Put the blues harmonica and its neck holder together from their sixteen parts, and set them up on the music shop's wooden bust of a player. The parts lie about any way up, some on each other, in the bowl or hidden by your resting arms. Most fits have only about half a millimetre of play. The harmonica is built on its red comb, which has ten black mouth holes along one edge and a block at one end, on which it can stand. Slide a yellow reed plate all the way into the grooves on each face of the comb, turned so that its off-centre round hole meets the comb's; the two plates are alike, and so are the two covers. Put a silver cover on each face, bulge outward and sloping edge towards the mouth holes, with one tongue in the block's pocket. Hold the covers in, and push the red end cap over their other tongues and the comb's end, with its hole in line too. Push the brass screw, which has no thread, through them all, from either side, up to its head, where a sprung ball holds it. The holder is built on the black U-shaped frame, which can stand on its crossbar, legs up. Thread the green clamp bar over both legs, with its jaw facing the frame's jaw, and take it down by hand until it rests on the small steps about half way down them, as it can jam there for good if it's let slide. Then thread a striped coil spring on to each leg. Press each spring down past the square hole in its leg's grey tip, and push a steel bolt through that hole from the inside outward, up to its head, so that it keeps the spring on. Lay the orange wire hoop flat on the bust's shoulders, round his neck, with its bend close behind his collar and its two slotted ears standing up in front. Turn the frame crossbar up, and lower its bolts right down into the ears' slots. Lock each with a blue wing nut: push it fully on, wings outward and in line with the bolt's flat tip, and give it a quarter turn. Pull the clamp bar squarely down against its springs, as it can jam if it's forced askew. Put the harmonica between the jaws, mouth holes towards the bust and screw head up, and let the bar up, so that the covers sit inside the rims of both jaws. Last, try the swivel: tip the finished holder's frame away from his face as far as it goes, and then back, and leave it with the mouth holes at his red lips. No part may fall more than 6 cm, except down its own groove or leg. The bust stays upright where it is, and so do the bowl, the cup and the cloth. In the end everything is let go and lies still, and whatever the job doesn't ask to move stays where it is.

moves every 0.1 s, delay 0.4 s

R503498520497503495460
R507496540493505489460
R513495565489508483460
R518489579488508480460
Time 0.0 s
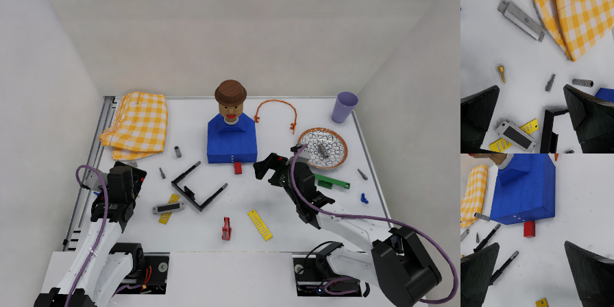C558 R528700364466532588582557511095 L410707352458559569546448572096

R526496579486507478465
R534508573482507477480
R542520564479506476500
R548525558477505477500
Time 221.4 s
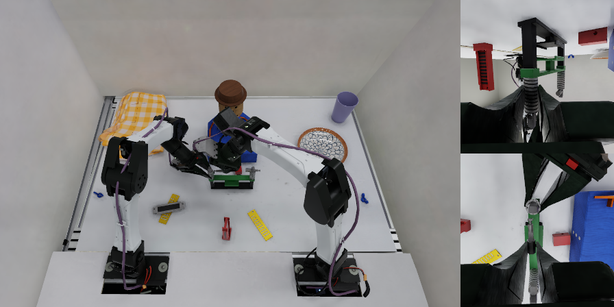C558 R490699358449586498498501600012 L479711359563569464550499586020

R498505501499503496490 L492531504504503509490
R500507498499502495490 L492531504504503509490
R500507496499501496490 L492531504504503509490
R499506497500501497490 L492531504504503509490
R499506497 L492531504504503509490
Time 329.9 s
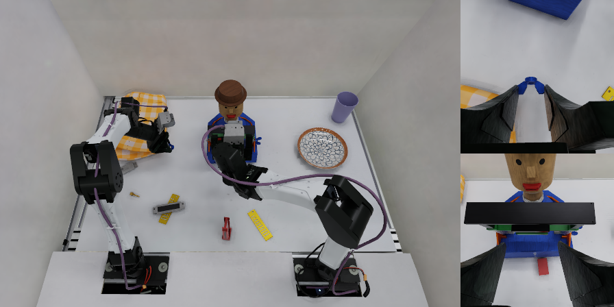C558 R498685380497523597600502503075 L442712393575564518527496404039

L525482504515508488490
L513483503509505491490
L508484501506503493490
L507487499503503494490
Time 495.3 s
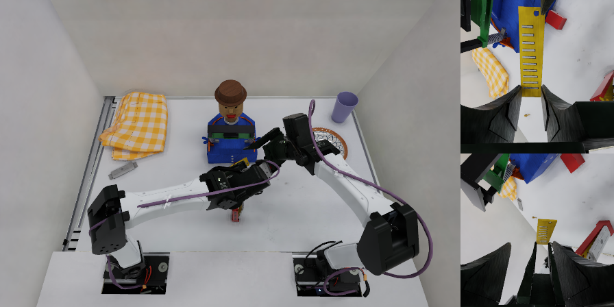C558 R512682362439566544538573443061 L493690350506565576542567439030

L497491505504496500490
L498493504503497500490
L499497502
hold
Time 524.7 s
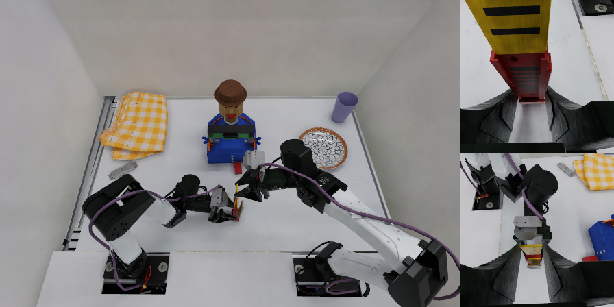C558 R500672329404530502503501600030 L502720329597525494494501400040

R499500503
R499500502
R499500502
R499500502
R499500502
R499500502
R499499502
R499499502
R499498501
R499497501
R499497501
R499497501
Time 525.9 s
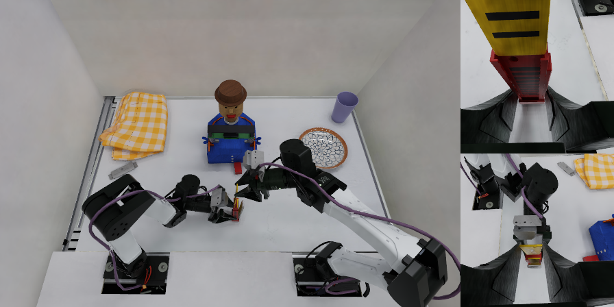C558 R500673329405530502503501600030 L502720329597525494494501400040

hold
hold
hold
hold
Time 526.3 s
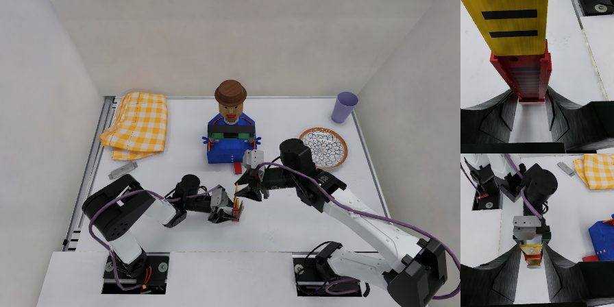C558 R500672329405530502503501600030 L502720329597525494494501400040

R500501500
hold
R500502500
R500504500
R500505500
R501506500
R501508499
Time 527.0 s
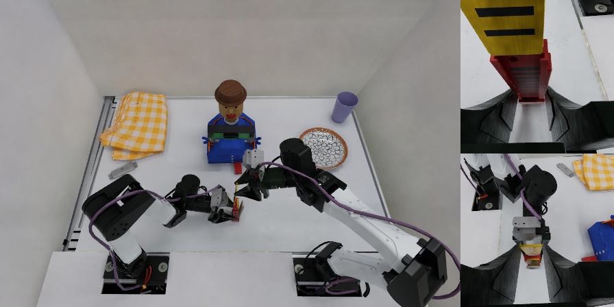C558 R499672330404529502503501600030 L502720329597525494494501400040

R501509499
R501510498
R501512498
R502513498
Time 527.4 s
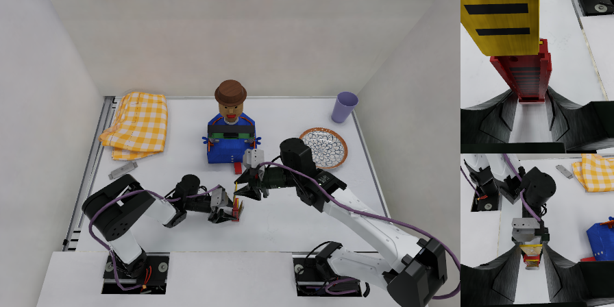C558 R499671330404529503503500600030 L502720329597525494494501400040

R502513498
R502514497
R502514497497500498490
R502514497497500498490
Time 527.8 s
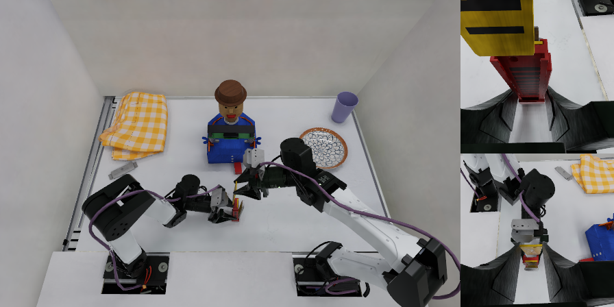C558 R499671330404528503503499600030 L502720329597525494494501400040

R502513497497500498490
R502509498
R502506498
R502505499
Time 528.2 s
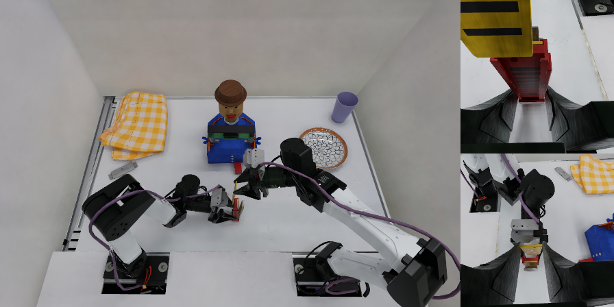C558 R499671330404528503503499600030 L502720329597525494494501400040

R502504499
R502504499
R502504499
R502504499
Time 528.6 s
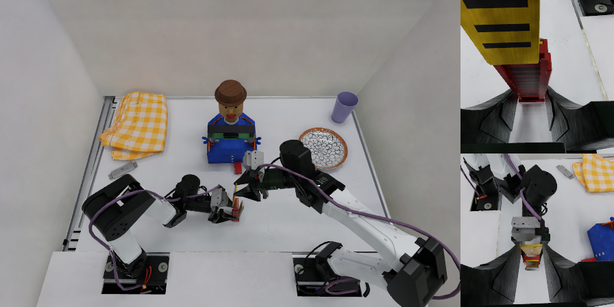C558 R499673330404528502502499600030 L502720329597525494494501400040

R502503499
R502504499
R502504499
R502503499
R502503499
R502503500
R502503500
R501503499
R500500500500500500490
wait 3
R499498499
R499496498501499501490
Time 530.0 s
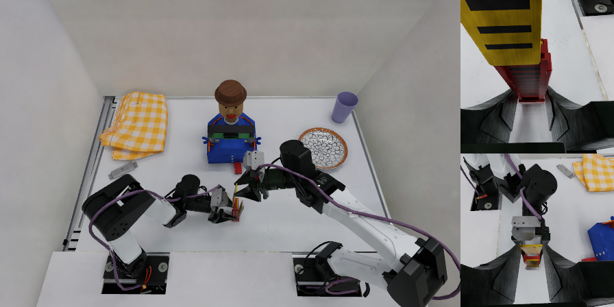C558 R499673330404528502502500600030 L502720329597525494494501400040

R499495498
R499494497502499502490
R501494498
R502494499502500502490
R503494499
R503495498
R502495499
R500495499
R499495499
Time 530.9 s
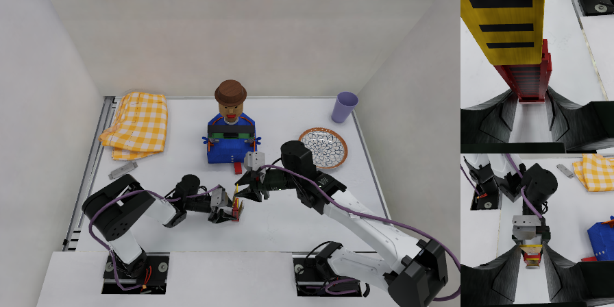C558 R500673329404528503502499600030 L502720329597525494494501400040

R499495499
R499495499
R499495499
R499495499
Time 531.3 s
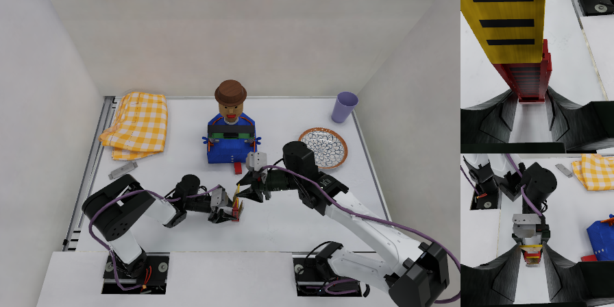C558 R501673329404528503503499600030 L502720329597525494494501400040

R498495499
R498495499
R498496499
R498496499
R498496499
R498496499
R499496499
R499496500
R499496500
R499497501
R499497502
R499497503
R499498503
R499498503
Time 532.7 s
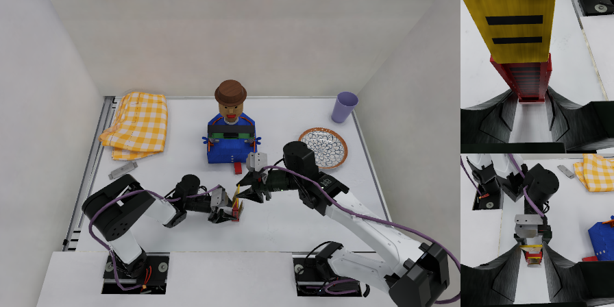C558 R501673328404528502502499600030 L502720329597525494494501400040

R499498503
R499498503
R499498503
R499498502
R499498502
R500499502
R500499502
R500500502
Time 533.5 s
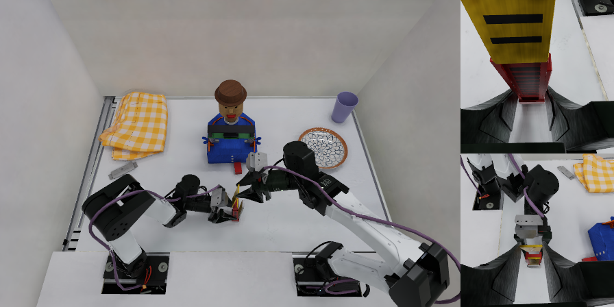C558 R501672329404527502502499600030 L502720329597525494494501400040

R501498501
R501495500501501501490
R501495499
R501495499
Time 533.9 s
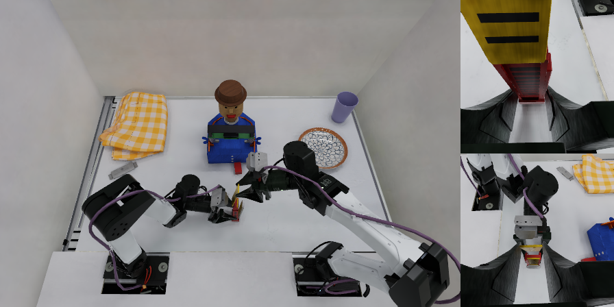C558 R501672329404527502502499600030 L502720329597525494494501400040

R502496499
R504497500
R505499499500501500490
R506500499
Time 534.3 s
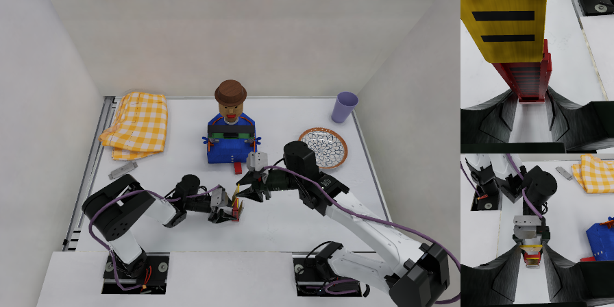C558 R501672329404527503502498600030 L502720329597525494494501400040

R505501499
R505502499
R503504498
R503504497
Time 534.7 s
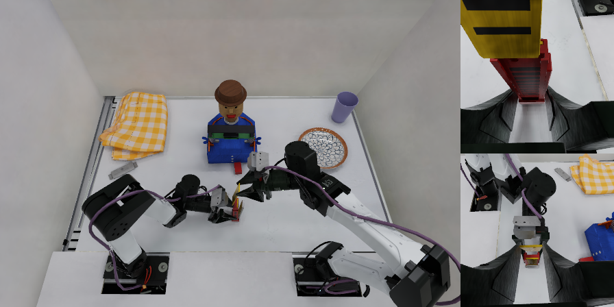C558 R501671329404526504503497600030 L502720329597525494494501400040

R503504496
R503504496
R502504496
R502504497
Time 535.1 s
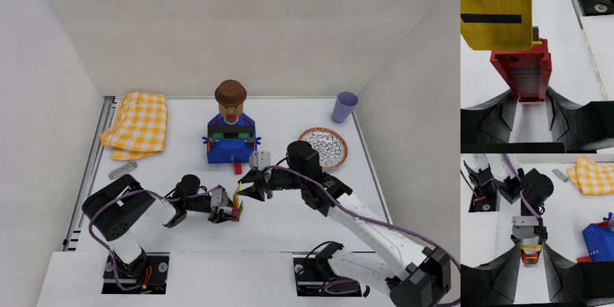C558 R502670330403525505504496600030 L502720329597525494494501400040

R501505497
R501504498
R500503498
R500503498
R500502499
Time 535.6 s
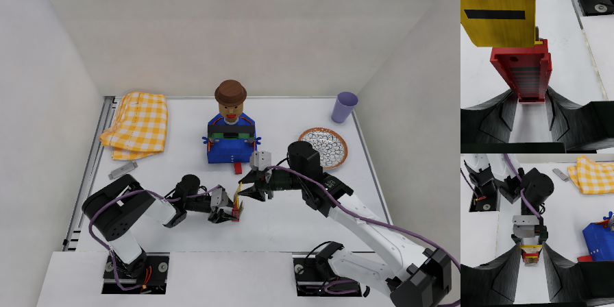C558 R502670329404526505504497600030 L502720329597525494494501400040

hold
hold
hold
hold
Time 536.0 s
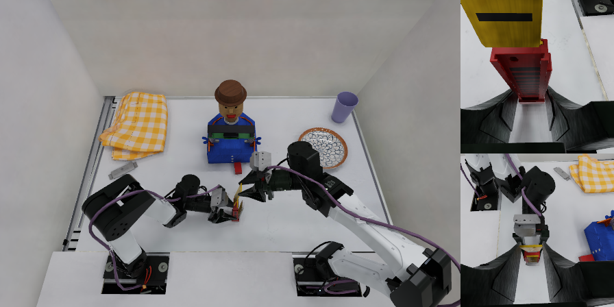C558 R502671329404526504504498600030 L502720329597525494494501400040

R499501500
R498502499
R498503500499500499490
R497503500
R498502502
R498502502
R498502502
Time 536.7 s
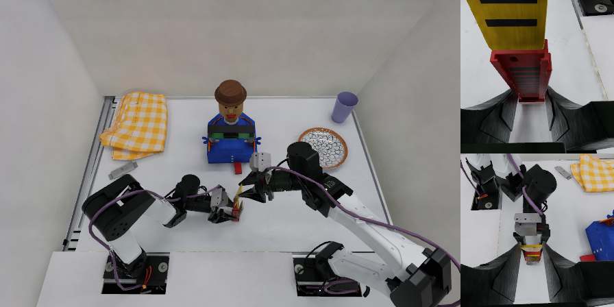C558 R503672329404527504503498600030 L502720329597525494494501400040

R498502502
R498502502
R498501502
R498500502
R499499501
R499498501
R499498501
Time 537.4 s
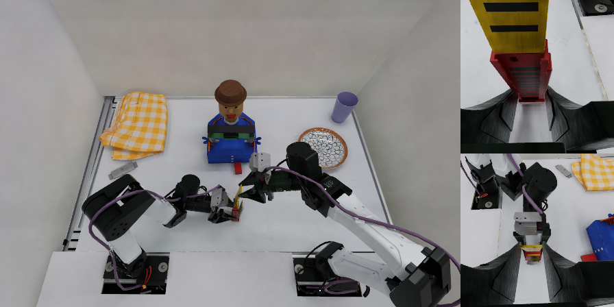C558 R502673329404527503503499600030 L502720329597525494494501400040

R499498501
R499498501
R499498501
R500498501
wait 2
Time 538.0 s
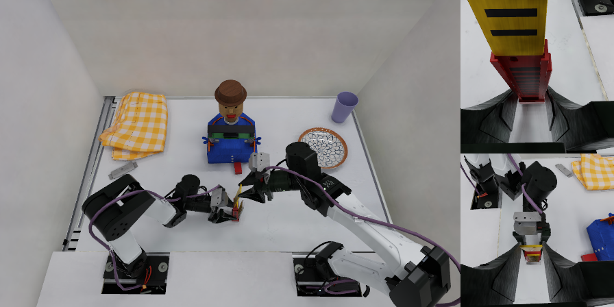C558 R502673329404528504504499600030 L502720329597525494494501400040

hold
hold
hold
R499499499
R499499499
R499499498
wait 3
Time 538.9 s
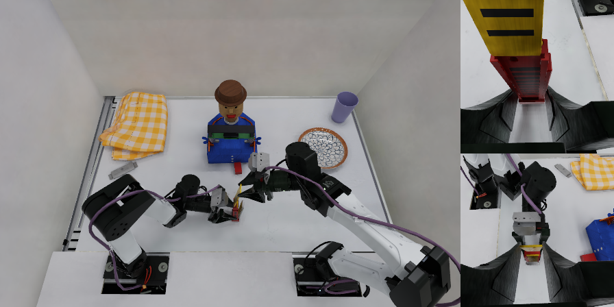C558 R502673329404528504504498600030 L502720329597525494494501400040

hold
hold
R501500499498500500490
hold
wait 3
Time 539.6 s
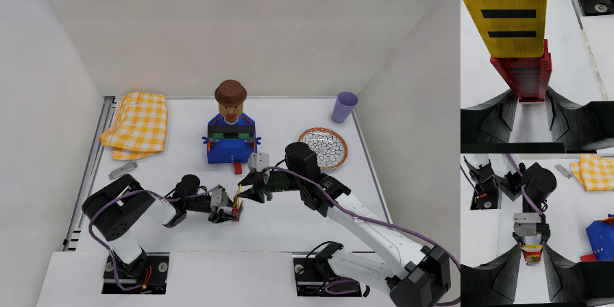C558 R502673329404527504504499600030 L502720329597525494494501400040

R500501500
R500502500
R499503500499500499490
R499504500
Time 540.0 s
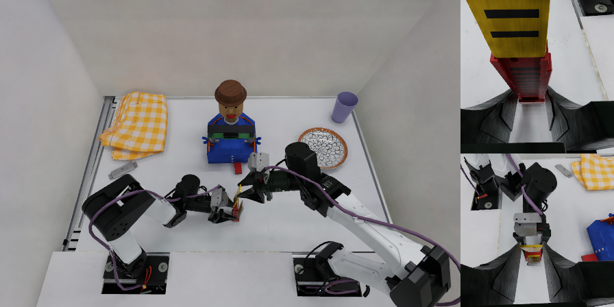C558 R502673329404527504504499600030 L502720329597525494494501400040

R499505501498499499490
R499506502
R499506502
R498505500
R498505499
R498505499
R499505500
R499505500
R500500500500500500490
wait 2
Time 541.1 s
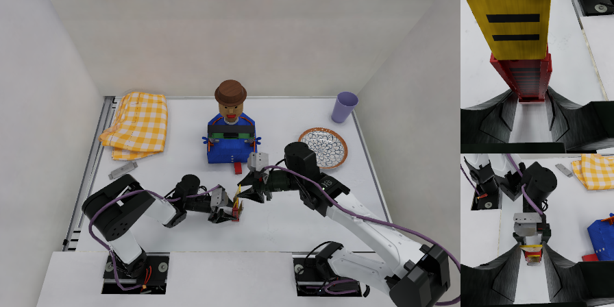C558 R501673329404528504504500600030 L502720329597525494494501400040

hold
R501501501
R502501503
R502501503499501499490
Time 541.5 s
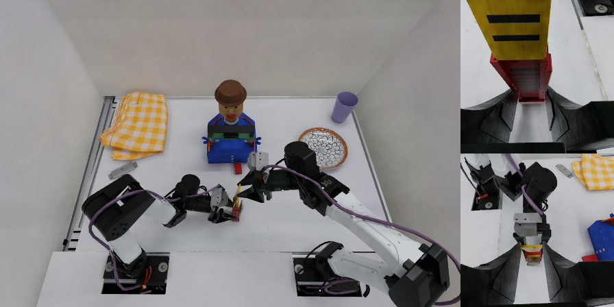C558 R501673329404527503503500600030 L502720329597525494494500400040

R502502502
R502502501
R502502501
R502502501
R501503501
R500503500
R500503499499500499490
R500502499
R500502499
R500502499
R500501499
R500501499
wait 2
R500502499
R500504500
R499504500
R497505500
R496505500
R494505500
R492506500
R491506499
R490506499
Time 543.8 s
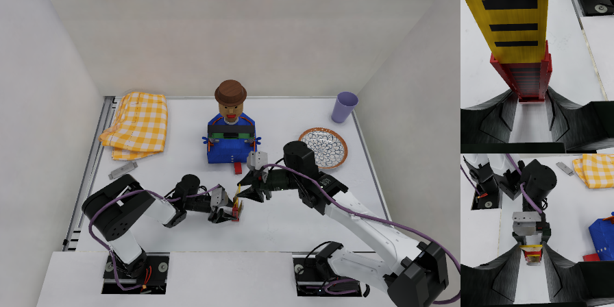C558 R501674330404528503504502600030 L502720329597525494494500400040

R489508499501500500490
R490509499
R490510499
R492510500
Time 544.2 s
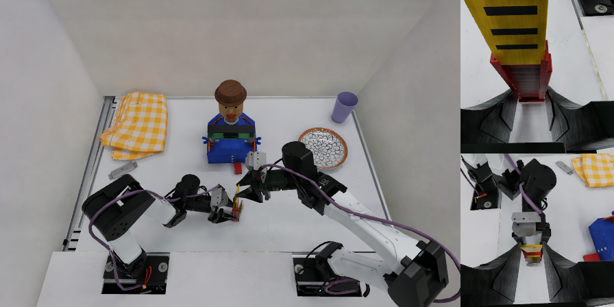C558 R501675330404529504504502600030 L502720329597525494494500400040

R493509500
R495507499
R495507499
R496506499
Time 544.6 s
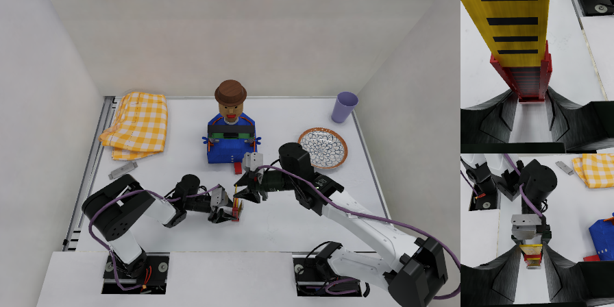C558 R499675330404529504504501600030 L502720329597525494494500400040

R496506499
R497505499
R498503500
R499498499
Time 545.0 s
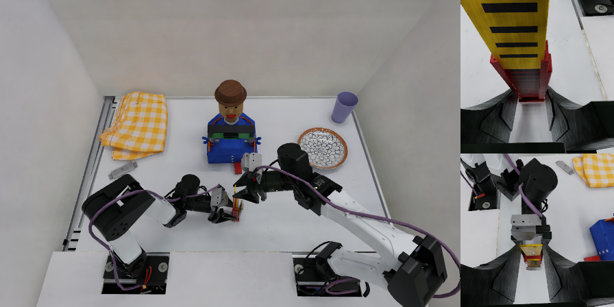C558 R498676330404529504504501600030 L502720329597525494494500400040

R499494499
R500494499
R500494499
R500494499
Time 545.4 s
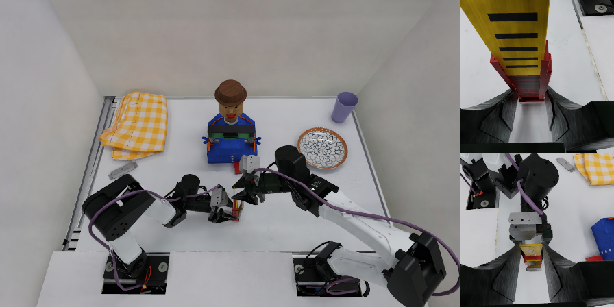C558 R498679330405530504505501600030 L502720329597525494494500400040

R500494499
R500494499
R500494499
R500494499
R499495499
R499496499
R499496500
R499496500
R499497500
R499497500
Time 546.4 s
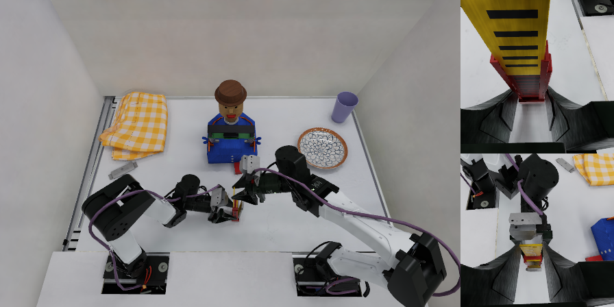C558 R498679330405530504505501600030 L502720329597525494494500400040

R499497500
R499497500
R499500500
R499504500
R499509500
R499514500501499500490
R499521500
R499528500501499498490
R500534500500500497490
R500536501500500496490
R501532501500500496490
R501531501500501496490
R502530500500501496490
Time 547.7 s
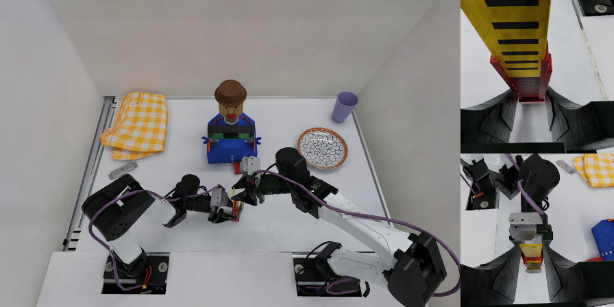C558 R497680330404528504504500600030 L502720329597525494494501400040

R502532500500501495490
R501530501500501495490
R502530501500501495490
R502532501500501494490
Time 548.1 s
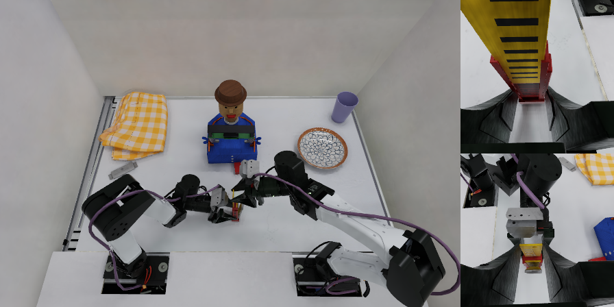C558 R497684330404528504504500600030 L502720329597525494494501400040

R502533501500501494490
R502531501500501494490
R502529500500501494490
R502527500500501494490
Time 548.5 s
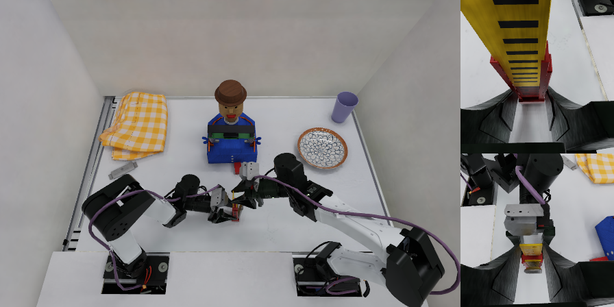C558 R497686330404528504504500600030 L502720329597525494494501400040

R503526500500501495490
R503525500500501495490
R503525500500501495490
R503521500500501495490
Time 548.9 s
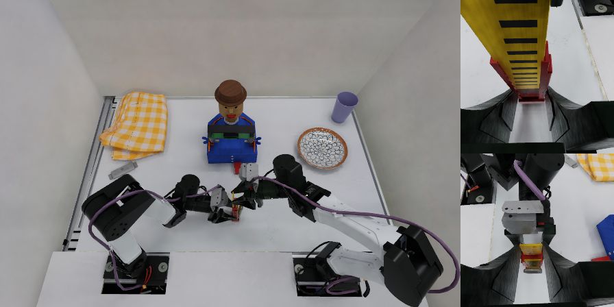C558 R497688330404528504504500600030 L502720329597525494494501400040

R503516500500501495490
R504513500499501495490
R504512500499501496490
R504512500499501496490
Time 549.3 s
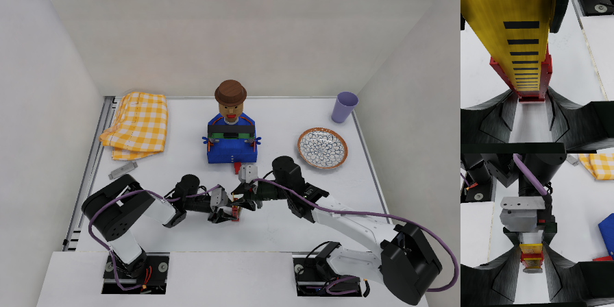C558 R496691330404529504504500600030 L502720329597525494494501400040

R504511500499501496490
R505509501499501497528
R506506502499501498528
R506505501499501498527
R504497503
R502492504
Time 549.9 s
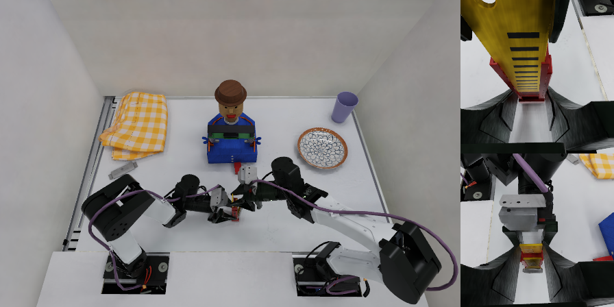C558 R496691330404529504504499600030 L502720329597525494494500400040

R502491504
R502491504
R502491504
R501491504
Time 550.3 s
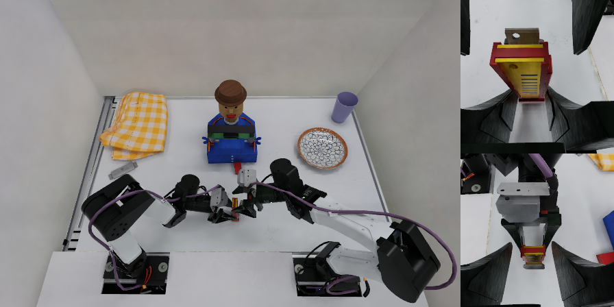C558 R497695329405533503503500600057 L502720329597525494494500400040

R501491503
R500491503
R500493502
R499494501
R499496501
R499496501
R499496501
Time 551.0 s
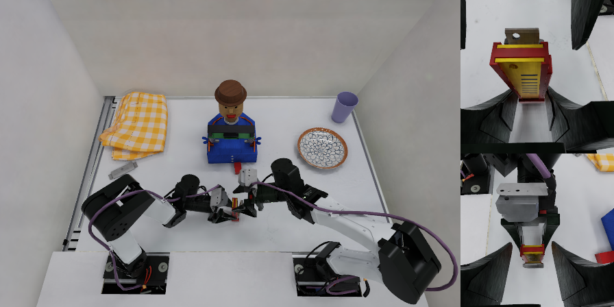C558 R498694329405532504504500600057 L502720329597525494494500400040

R499496501
R498496501
R499497501
R499498500
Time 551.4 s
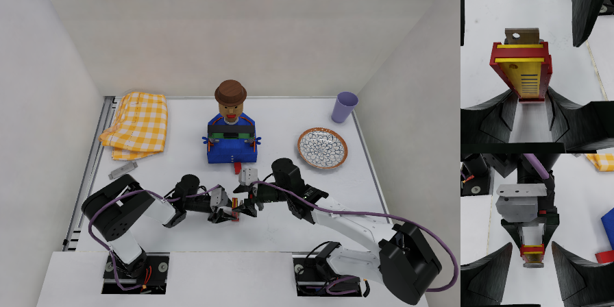C558 R498694329405532504504501600057 L502720329597525494494500400040

hold
hold
L502500500500500500529
L502499500500501500529
L502497500501501500524
